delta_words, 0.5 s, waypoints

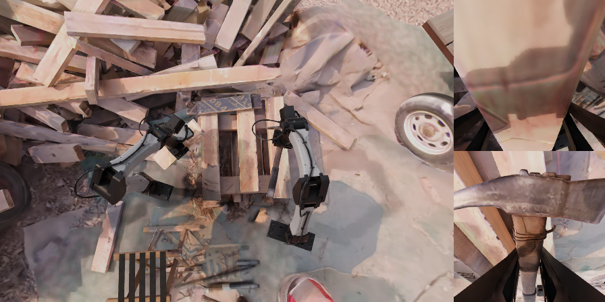R 252 1076 262, -2 100 -5, 98 0 -22, 31. L -228 1088 256, 9 99 5, 67 -2 -75, 90. Camera 1168, 0 98 21, 100 0 0

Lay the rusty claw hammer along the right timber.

R right 15 down 1 away 45 tipaway 3 ccw 9 tipright 1 close 31 L right 79 up 21 near 2 tipaway 1 cw 13 tipleft 1 close 42
